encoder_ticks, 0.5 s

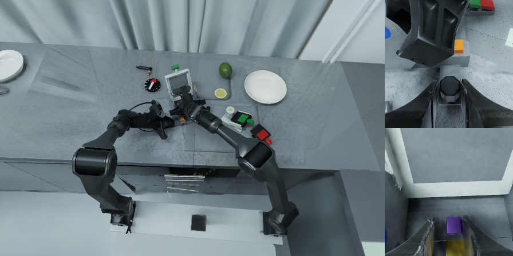R joints 49 125 -106 -25 36 35, 438 95 38, 62 30 -73, 45 -89 2, 25. L joints 0 95 -51 -70 48 111, 351 143 29, 36 -68 -64, -88 -47 0, 18. Camera -115 28 873, 47 2 -88, 6 -100 1
2602,3473,839,1759,2462,2451,25,2047,3123,1464,1249,2589,3307,18

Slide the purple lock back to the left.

2587,3434,881,1785,2451,2419,25,2047,3123,1464,1249,2589,3307,16
